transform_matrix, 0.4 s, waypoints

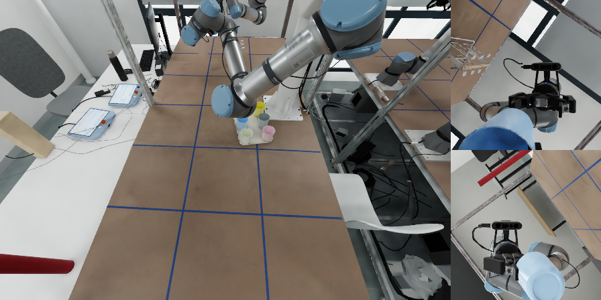R 502 -224 515, -1 100 -6, -60 -6 -80, 88. L 511 -90 532, -18 -98 -13, 59 -21 78, 4. Camera 377 1054 914, 3 -58 -82, -100 -4 -1
right matrix: 0.802 -0.597 -0.013 0.502 -0.026 -0.056 0.998 -0.224 -0.597 -0.800 -0.061 0.515; gripper: 0.088
left matrix: 0.790 0.587 -0.177 0.511 -0.061 -0.212 -0.975 -0.090 -0.610 0.781 -0.131 0.532; gripper: 0.004

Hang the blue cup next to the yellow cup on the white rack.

right matrix: 0.766 -0.643 0.014 0.501 -0.012 0.008 1.000 -0.191 -0.643 -0.766 -0.002 0.535
left matrix: 0.817 0.573 -0.069 0.524 -0.008 -0.108 -0.994 -0.102 -0.577 0.812 -0.084 0.562; gripper: 0.000
